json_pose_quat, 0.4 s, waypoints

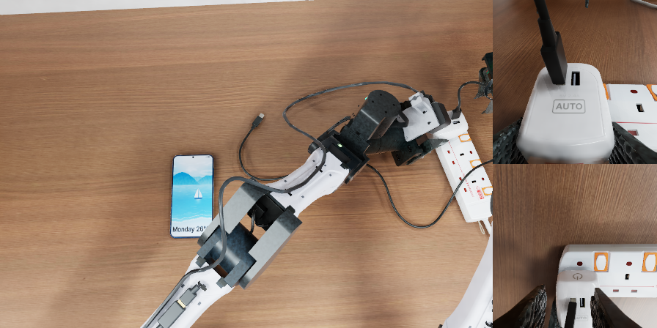R 443 -407 108, 4 2 -100, -99 -16 -4, 29. L 423 -332 40, 20 -93 -30, -98 -21 -1, 50. Camera 44 44 906, 35 -2 -93, -6 -100 0
{"right": {"position": [0.443, -0.407, 0.108], "rotation": [0.022, -0.760, 0.650, -0.007], "gripper": 0.029}, "left": {"position": [0.423, -0.332, 0.040], "rotation": [0.371, 0.625, -0.507, 0.463], "gripper": 0.050}}

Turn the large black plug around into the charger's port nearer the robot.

{"right": {"position": [0.441, -0.402, 0.122], "rotation": [0.015, -0.767, 0.641, -0.020], "gripper": 0.028}, "left": {"position": [0.417, -0.326, 0.011], "rotation": [0.367, 0.644, -0.510, 0.438], "gripper": 0.036}}
